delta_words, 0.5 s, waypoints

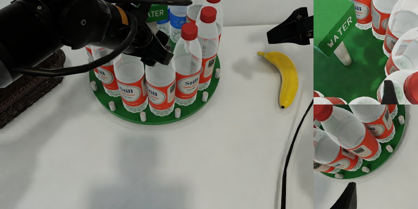R 231 336 359, -53 73 43, 83 34 44, 100. L -16 334 343, 44 75 50, 74 2 -68, 46. Camera 587, -3 84 54, 100 4 0

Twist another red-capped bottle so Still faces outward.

R right 0 tipaway 0 L right 6 down 1 near 1 tipaway 2 tipright 3 close 26
